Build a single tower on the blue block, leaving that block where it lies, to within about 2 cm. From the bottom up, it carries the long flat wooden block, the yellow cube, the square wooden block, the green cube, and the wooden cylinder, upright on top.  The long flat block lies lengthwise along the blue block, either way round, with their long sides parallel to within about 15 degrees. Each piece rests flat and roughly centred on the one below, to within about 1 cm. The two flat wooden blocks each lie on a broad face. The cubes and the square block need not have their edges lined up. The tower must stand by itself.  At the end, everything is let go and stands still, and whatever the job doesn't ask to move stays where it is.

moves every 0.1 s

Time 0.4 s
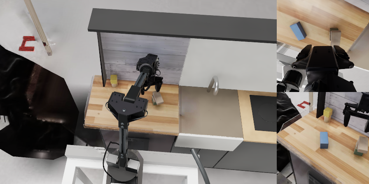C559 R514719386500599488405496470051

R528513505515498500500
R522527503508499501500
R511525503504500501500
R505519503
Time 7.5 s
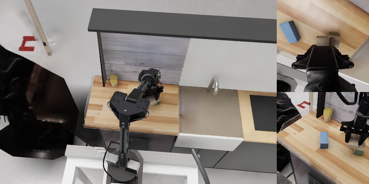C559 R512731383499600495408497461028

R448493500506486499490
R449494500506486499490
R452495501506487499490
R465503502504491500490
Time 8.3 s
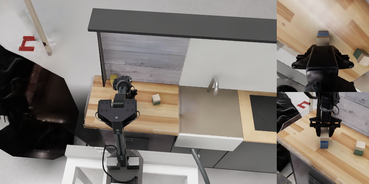C559 R489735379501600498418500443028

R502499506
R502497507503501500490
R502497506503501500490
R501497507503500500490
R500497507503500500490
R500497507503500500490
R500497507503500500490
R501497507503500500490
R501497507503500500490
R500497507503500500490
R500497506
R501497506
R501497506
R501497506
R500497507503500500490
R500497507503500500490
R500497507503500500490
R501497507503500500490
R501497507503500500490
R500497507503500500490
R500497507503500500490
R500497507503500500490
R501497507503500500490
R501497507503500500490
R500498504
R500498504
R500501504
R500505504
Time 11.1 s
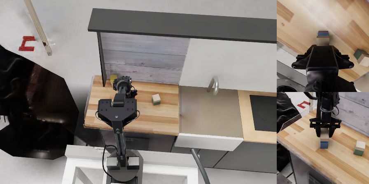C559 R489736380501600499418500443028

R498507505
R496507505503499500490
R498505504
R499503504
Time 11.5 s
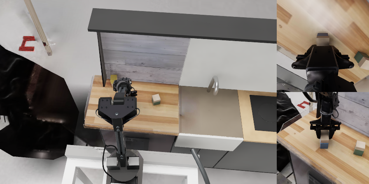C559 R489738380501600500418501443028

R501500504501500500524
R502498503501501500524
R502498503501501500515
R501498504
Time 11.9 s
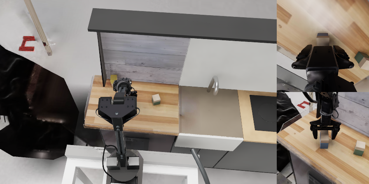C559 R489739380501600500418501443050

R500498504
R500498504
R500498504
R500498504
R500499503
R501499503
R500499503
R500499503
R500499502
R500499502
R500499503
R500499502
hold
R500499502
R500499502
R500499502
R500499502
R500499502
hold
R500491501
R500483500499500500500
R498473501500501502500
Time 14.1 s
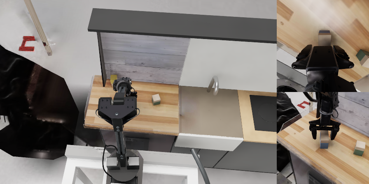C559 R489736379501600496418498443050

R496464507504503503500
R489466522512507506490
R481472536518510509490
R477485543521513510495
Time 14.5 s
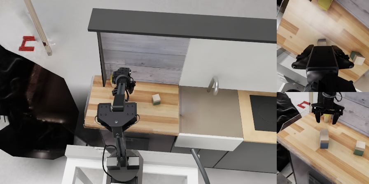C559 R486726386494600508413499451041

R476495547522515510500
R476500542520513509500
R478503538518512507500
R483509525512508504500
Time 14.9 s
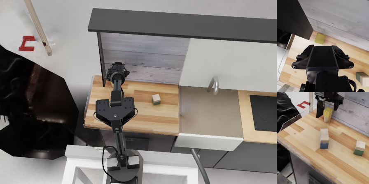C559 R477724406489589544404501473041

R489514514507503501500
R494514506503500500500
R496512502
R500506501
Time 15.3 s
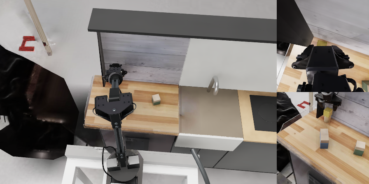C559 R475728409489587549403502475041

R503501501500501500500
R502499501
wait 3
R500500503
R500501505502500501500
R497506504
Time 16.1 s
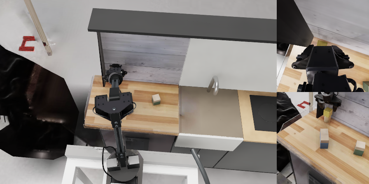C559 R475729409489586549403501476041

R493510502501498500500
R494512501
R495512502
R496512501
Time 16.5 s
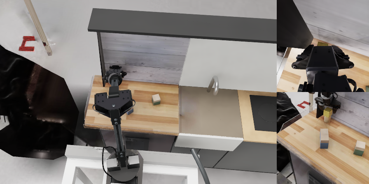C559 R475732411489586550403502475041

R497512499499499500500
R498508500
R498505500
R501502500500500500476
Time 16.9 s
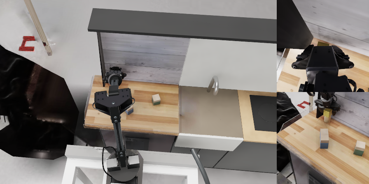C559 R474735411489586550403502475035

R503500500499500500476
R502500500499500500488
R501500500500500500491
R500501500500500500491
R499500500500500500491
R500491500
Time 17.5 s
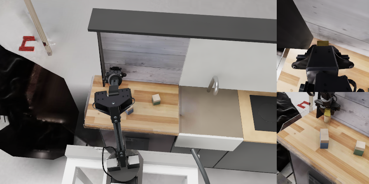C559 R474735411489586549403502475027

R501483501
R506476492
R511473483501501501490
R516476474506501501490
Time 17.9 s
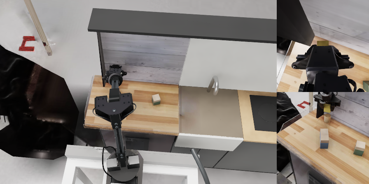C559 R476728406488586549404501474027

R522485466508502501490
R523491461508502501490
R525492458508502501490
R521496459505502502490
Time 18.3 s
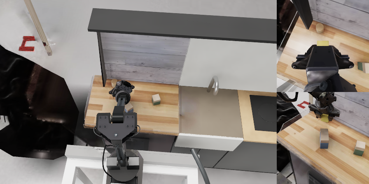C559 R484726389485582555404501473027

R518498462503502503490
R515501475504502501490
R514505486504504500490
R509508494502503499490
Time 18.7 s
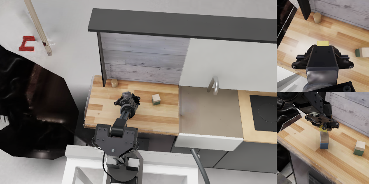C559 R488727380485579559403501474027

R505510498
R499505500500500500490
R496502500499499501490
R497500500
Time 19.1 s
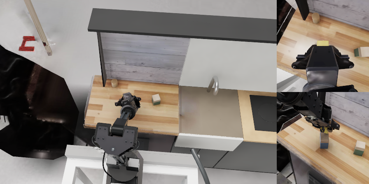C559 R489728380485578561403502475027

hold
hold
hold
R499502502499499499490
R499503503498499498490
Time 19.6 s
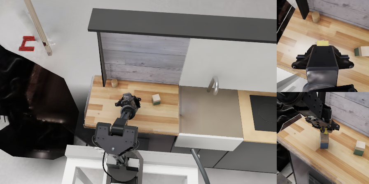C559 R489729380485579559403501475027

R499507501496500498490
R499510500495500498490
R498509498497499499490
R499507498
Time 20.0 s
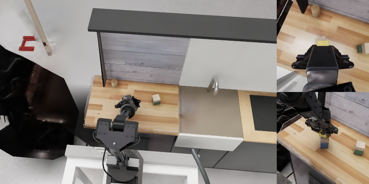C559 R489732379487582555403501475027

R500504499500500501525
R502501501499501501525
R501500501499500500516
hold
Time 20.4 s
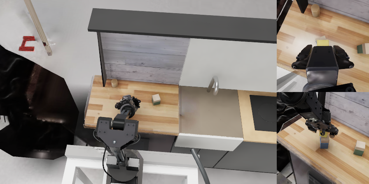C559 R489733379487582555403501475050

hold
hold
R500494499
R501487497498500501500
R501476499
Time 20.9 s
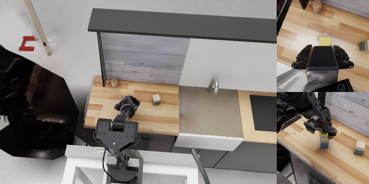C559 R488731377485585550403499474050

R501466502
R509473504499500498500
R517482505494500498500
R530491508487500496500
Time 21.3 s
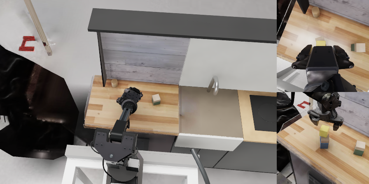C559 R492722379487589544404500472050

R541497510482501495500
R547501512478502495500
R549503511476503494500
R544508510479502495500
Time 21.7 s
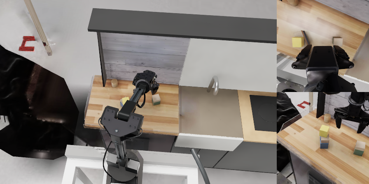C559 R510721384496599516404501472050

R539513509481501496500
R528521508488501497500
R519528509495501497500
R509528503497501499500
